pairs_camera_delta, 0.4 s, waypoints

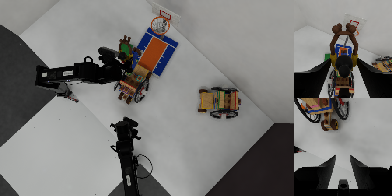R -114 157 1099, -6 -26 96, 86 48 18, 44. L -102 -192 909, 47 -61 64, 88 39 -27, 71. Camera 1233, 0 -11 -99

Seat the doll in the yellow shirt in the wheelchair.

R: position x=-1 y=-2 z=-1 rotation rx=+0.6 ry=+0.0 rz=-0.5 grip=+1 | L: position x=+14 y=+60 z=+6 rotation rx=+0.8 ry=-4.4 rz=+2.7 grip=-41
